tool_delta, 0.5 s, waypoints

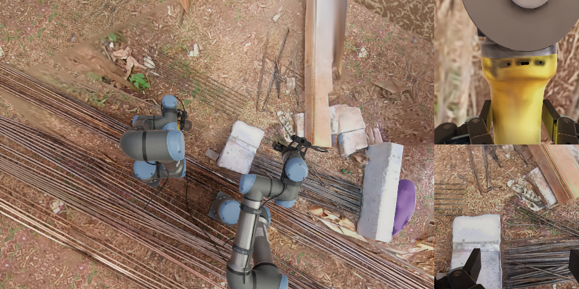R 452 1159 193, 23 88 42, 89 -2 -45, 88. L -115 1617 402, -3 99 -16, -20 -16 -97, 54. Camera 1686, 11 98 17, 99 -11 0

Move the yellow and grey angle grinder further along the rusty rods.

L356450491503513408460
